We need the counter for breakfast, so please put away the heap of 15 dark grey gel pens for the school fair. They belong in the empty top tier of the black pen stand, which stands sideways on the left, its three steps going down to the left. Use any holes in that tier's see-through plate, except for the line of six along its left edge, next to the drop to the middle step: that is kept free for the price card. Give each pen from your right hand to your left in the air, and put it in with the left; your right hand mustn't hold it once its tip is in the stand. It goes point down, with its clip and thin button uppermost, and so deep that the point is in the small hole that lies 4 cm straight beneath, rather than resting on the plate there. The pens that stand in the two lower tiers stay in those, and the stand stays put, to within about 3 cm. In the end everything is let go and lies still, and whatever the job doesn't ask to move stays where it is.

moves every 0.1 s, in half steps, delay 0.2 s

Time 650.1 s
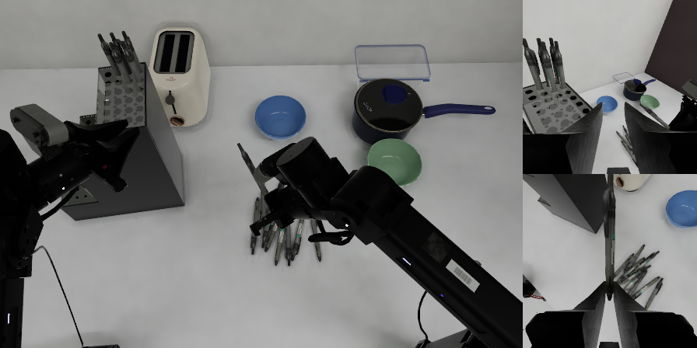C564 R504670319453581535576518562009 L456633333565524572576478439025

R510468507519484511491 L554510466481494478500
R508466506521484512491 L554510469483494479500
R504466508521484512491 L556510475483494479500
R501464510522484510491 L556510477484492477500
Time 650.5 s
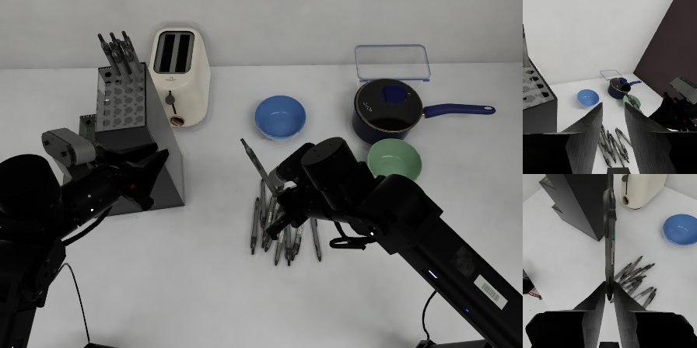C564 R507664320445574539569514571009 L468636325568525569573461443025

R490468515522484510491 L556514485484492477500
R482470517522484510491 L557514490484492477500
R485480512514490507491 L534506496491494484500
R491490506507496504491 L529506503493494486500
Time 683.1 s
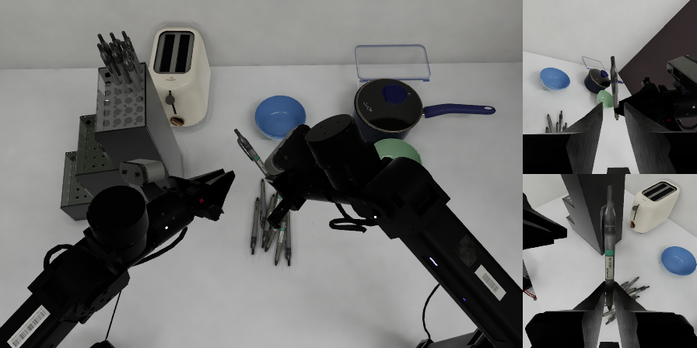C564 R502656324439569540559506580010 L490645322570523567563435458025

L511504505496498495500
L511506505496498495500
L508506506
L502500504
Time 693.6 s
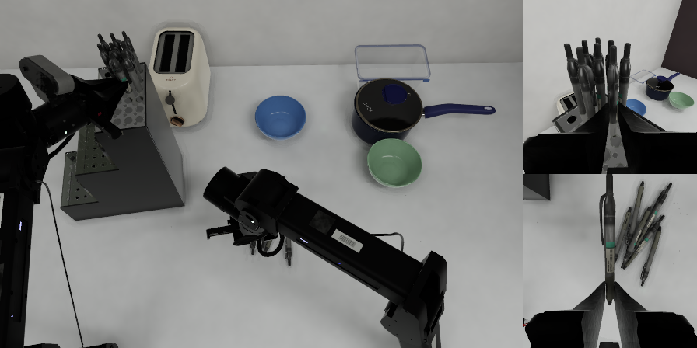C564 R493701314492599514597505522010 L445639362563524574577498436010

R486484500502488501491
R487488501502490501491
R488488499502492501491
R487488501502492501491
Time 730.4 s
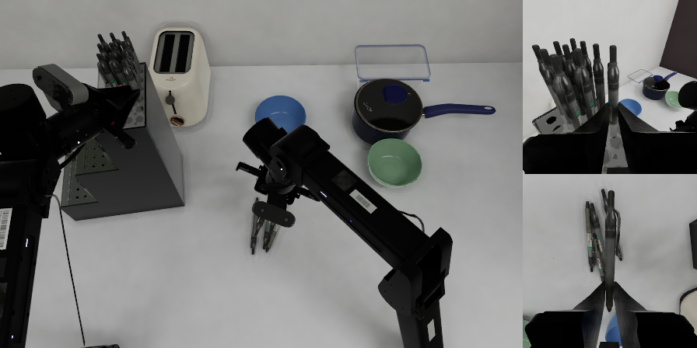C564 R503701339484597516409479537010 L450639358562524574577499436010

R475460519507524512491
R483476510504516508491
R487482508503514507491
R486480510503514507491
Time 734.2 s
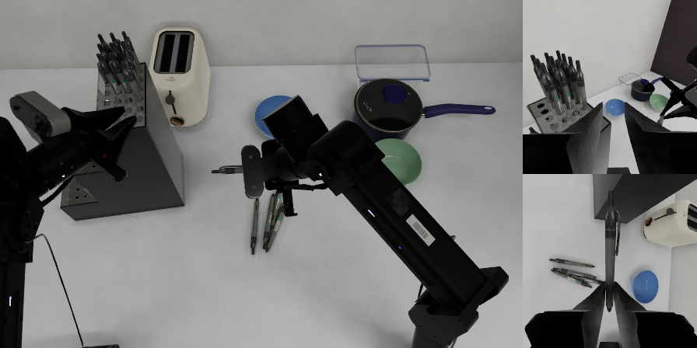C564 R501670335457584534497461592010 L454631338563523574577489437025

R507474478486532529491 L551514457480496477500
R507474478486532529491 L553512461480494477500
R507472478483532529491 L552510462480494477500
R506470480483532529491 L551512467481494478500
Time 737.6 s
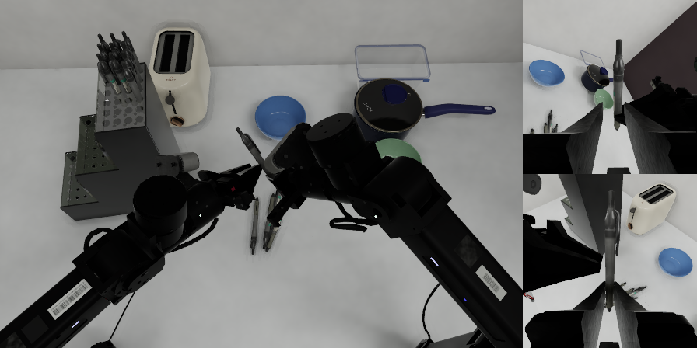C564 R502655325439568541560505580010 L500650328570525567562432461025

L504496505502500501475
L502496504502500501475
L499496502502498501488
L498498503499498502491
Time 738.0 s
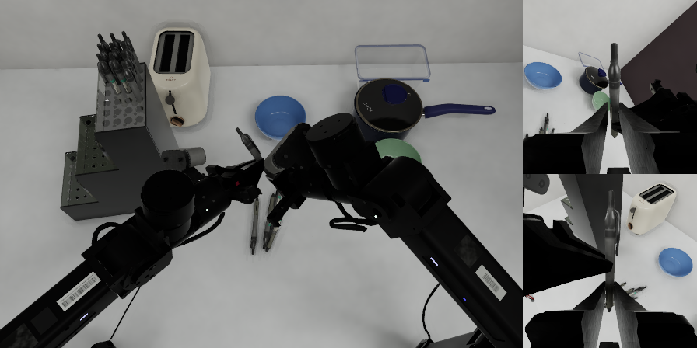C564 R502655325439568541560505580010 L502649329571524567561432460009

L497500505499498502491
L496500502500498500491
R500500500498500499514
R500500500498500499513
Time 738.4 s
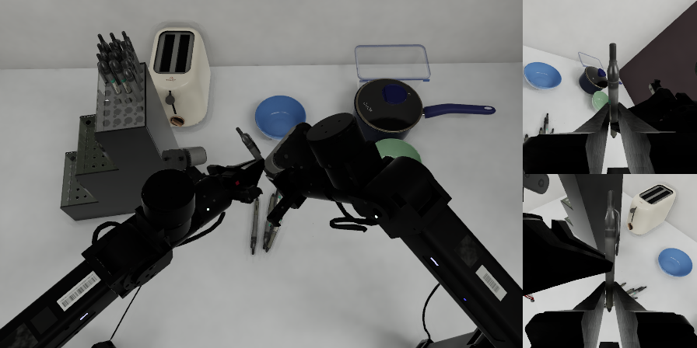C564 R502655325439568541560505580010 L502649329570524567561432460009

R501500498500500500509
hold
hold
hold
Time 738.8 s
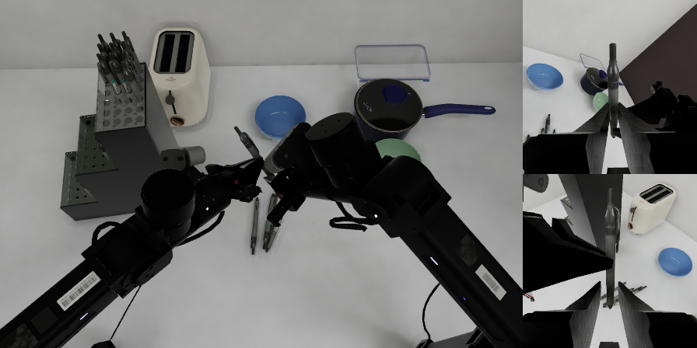C564 R503655325440568541560505580021 L502649330569524568562432461009

R509488494 L490492508
R521476487 L478484519
R526488486502490489500 L471458519507502507491
R527508489504482479500 L472438513514504514491
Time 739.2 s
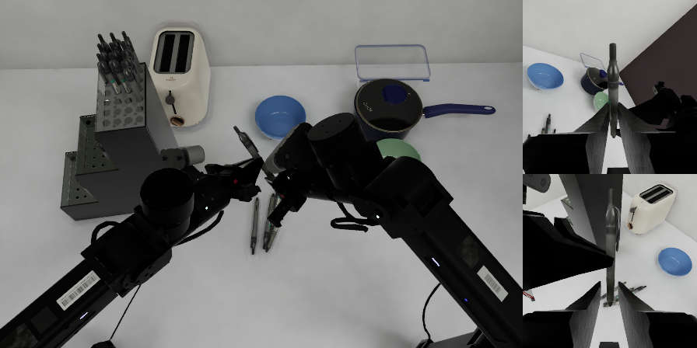C564 R504653324440568541560505580021 L500648331569524568562431461009

R518520491504482479500 L479448505513506516491
R507532497504480479500 L473456508515506517491
R498540506506478477500 L466456515515506520491
R496544509504480479500 L469458513514504519491
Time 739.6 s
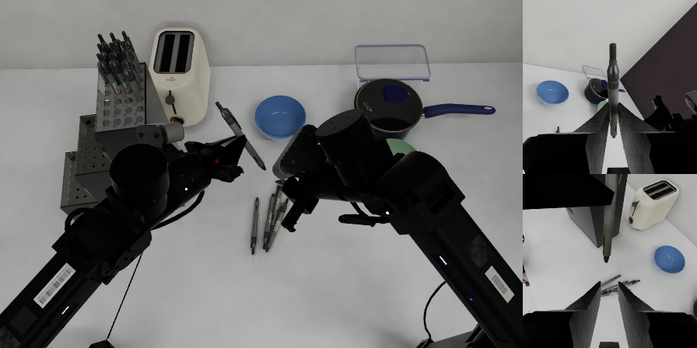C564 R507654323443573538553497585021 L494638334568523569565439456009

R495542511504480479500 L467456514515504517491
R494544513506478477500 L462456518514506519491
R495544511504480479500 L463460516512506518491
R492546512504476479500 L459466514514506519491
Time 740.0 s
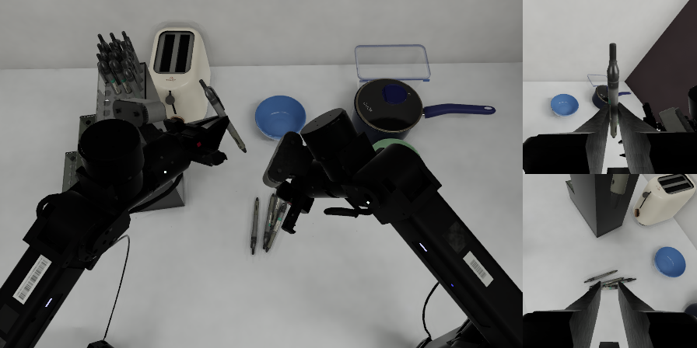C564 R506662325449579534541488591021 L487628338567523571571450450009

R488554514505472474500 L456470516514506519491
R484564516503468471500 L451474515515506517491
R486562514503466471500 L452478511513506516491
R486562514503464473500 L451486508512506518491
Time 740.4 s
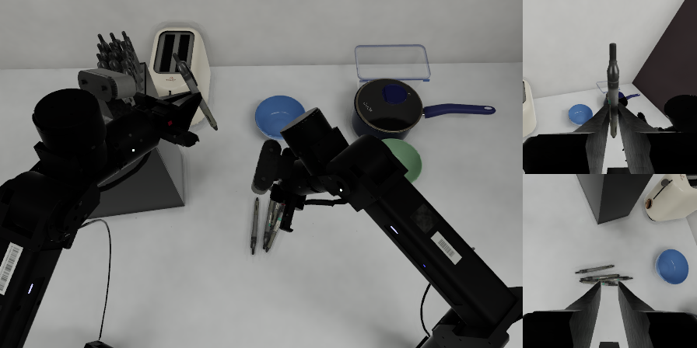C564 R503674329458586528521479596021 L476620343564523573575465445009

R487562513501464474500 L451490505513506516491
R487562513501462474500 L447500503513506516491
R487562513499462473500 L447502503513506516491
R488564511498462474500 L448506502513506516491
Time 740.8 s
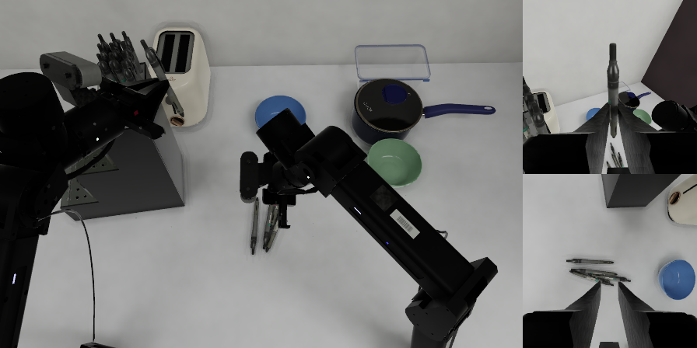C564 R500686333468592521496477597021 L465618345563524574578477442009

R489564509495462475500 L448512502513506516491
R490564508494462477500 L448514502513506516491
R491566506492460476500 L449512504513508516491
R493566503491460477500 L450512510512508515491
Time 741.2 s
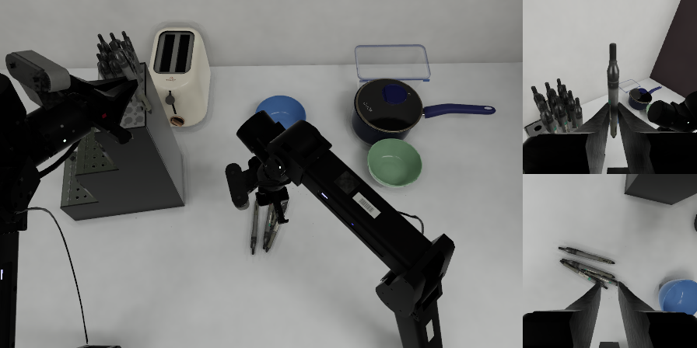C564 R498698337478597514470480593021 L454620346561524575579489439009

R497566501490462479500 L456514512509506511491
R499542497493474486500 L474512509504504508491
R502536494492478487500 L492510516502504504491
R500534493492478487500 L498508521
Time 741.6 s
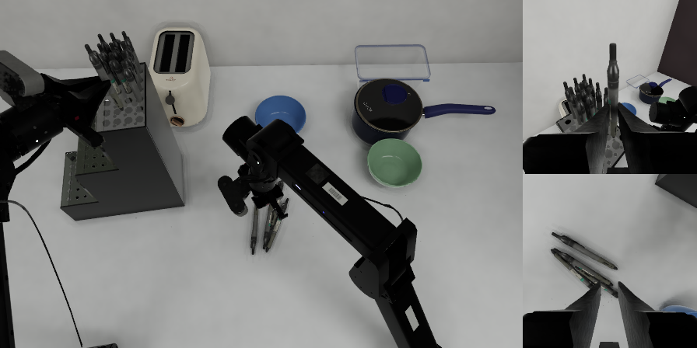C564 R496710339488599506449489585021 L444623349560525576578499438009

R501540491492478487500 L498508525
R504534491491482489500 L498506521
R504516491494470494500 L503502517
R504508491496462495500 L508500513
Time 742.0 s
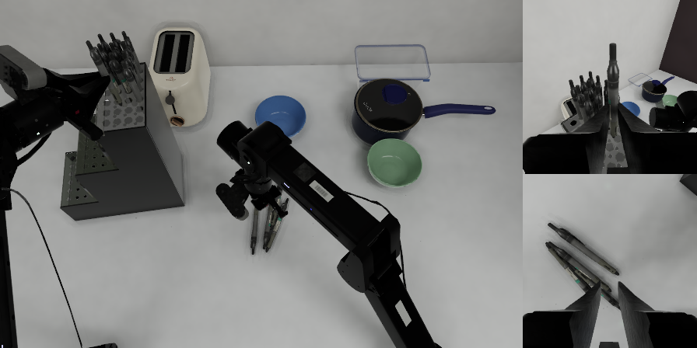C564 R495715340493600503439493579021 L444625354561526575578499437009

R504504491498458496500 L508502513
R504502491497458498500 L508504513
R504504491497458498500 L507504514
R505504489497460498500 L508504513
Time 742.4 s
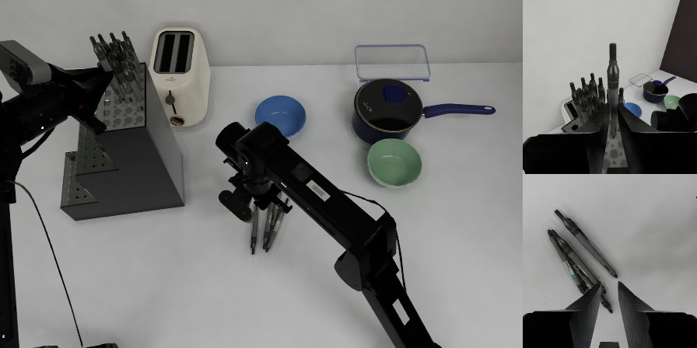C564 R495716340494600503422493562021 L444625356561525575577500437009

R505504489497472498500 L506504509
R502502489499438497500 L504500505
R503500492499400497500
R504502491499422497500
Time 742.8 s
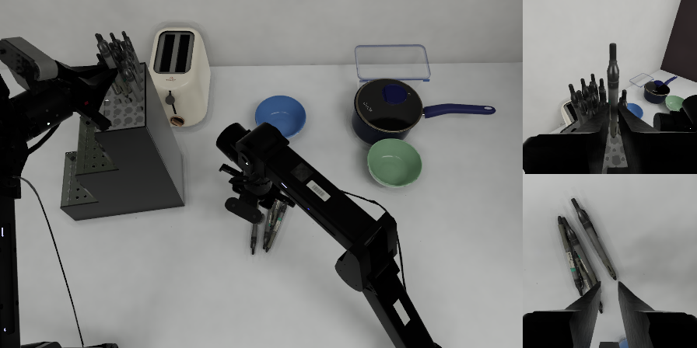C564 R495716339494600502408494540021 L445626358561525575577500437009

R505502489497464498500
R504504491494490498500
R504502491494498498500
R505502489494498498500
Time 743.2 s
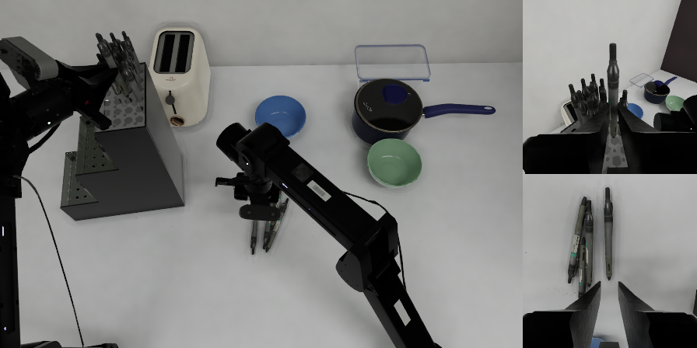C564 R495716340494600502400493507021 L445626358561525575577500437009

R506506487492500497500
R504506491494500498500
R502504494
hold
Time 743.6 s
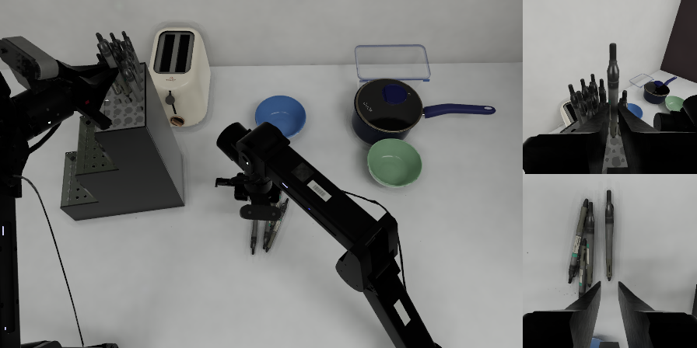C564 R496716339494600500400494507021 L445626358561525575577500437009

hold
hold
hold
hold
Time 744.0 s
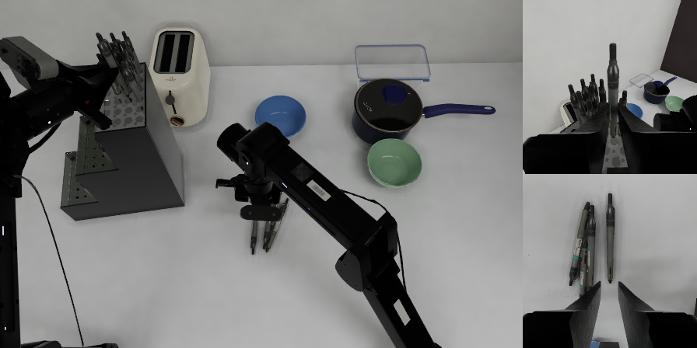C564 R496716338494600500400494507021 L446626358561525575577500437009

R498528496500498500500 L497512498
R494558494 L495524497
R491546499 L495520497
R489528505505498503500 L499514497
R492528504 L502512497
R493528503 L501510498
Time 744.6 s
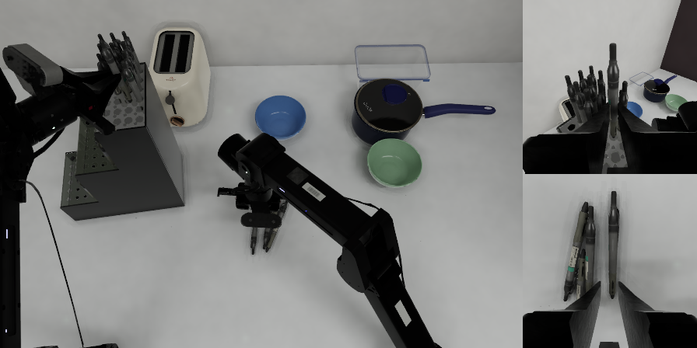C564 R496725337496600498400496506021 L445629358561525575577499437009

R493520503 L498506499
R495512504 L497502501
R496510502 L497502505
R497508501502498501479 L496502499
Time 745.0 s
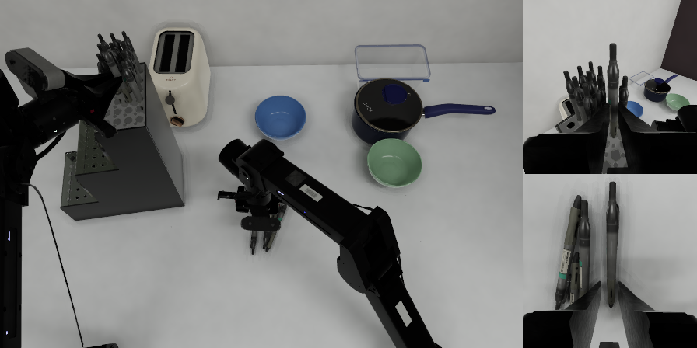C564 R495729337495600499400495506021 L445631358561525575577500437009

R497506501502498501479 L493502496
R496506499502500501490 L497502493
R494506501500500500491 L504502491
R496492499500500500491 L499502497
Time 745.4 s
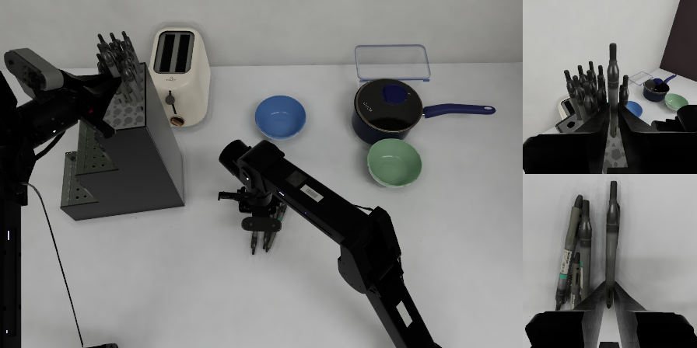C564 R496729337495600499400495506010 L445631357562525574577499436009

R496478499 L495504504
R496450499505500503491 L498506503
R498428499508502506491 L502504501
R499440497507502504491 L503502499
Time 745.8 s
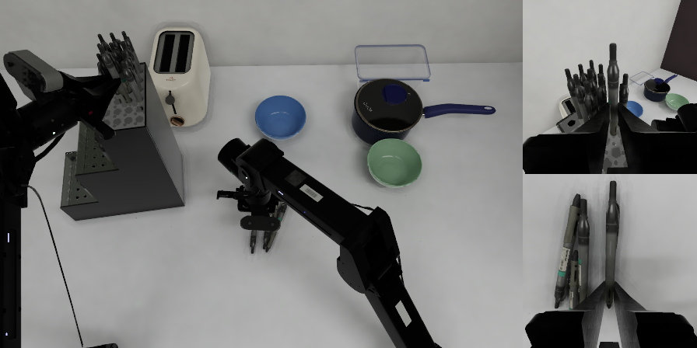C564 R495727338494600500400494505010 L445631357562525575577499437009

R496438495510504507491 L501510498
R493434493513504506491 L500518500
R488418492516506508491 L500520500
R493442496511504505491 L500512500
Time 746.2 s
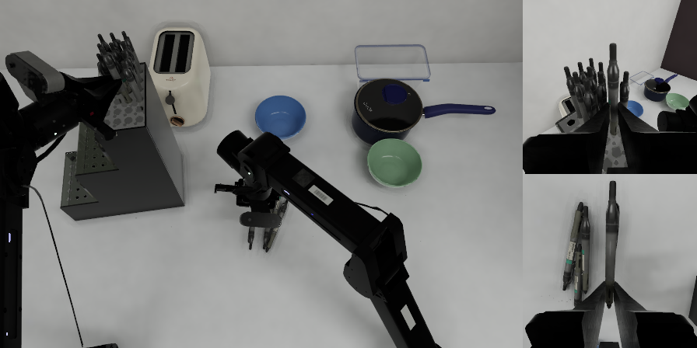C564 R493715337489599506401489506010 L445633357562525575577499437009

R494444494511506505491 L500514500
R493436493513506506491 L501518498
R488424492515506510491 L500520500
R492440494512504508491 L500514500
